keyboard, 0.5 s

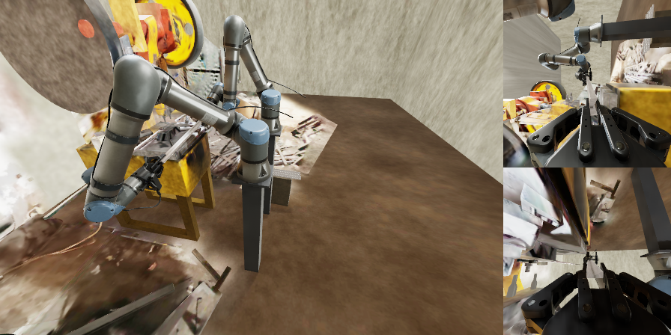R -303 443 1116, -30 47 -83, 94 0 -34, 30. L -426 499 815, 36 -17 92, 6 99 16, 12. Camera 527, 0 57 82, 100 0 0

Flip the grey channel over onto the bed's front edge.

R> d5 f23 i2 e2 l1 x30 L> a6 f2 w1 k3 e2 j2 x12
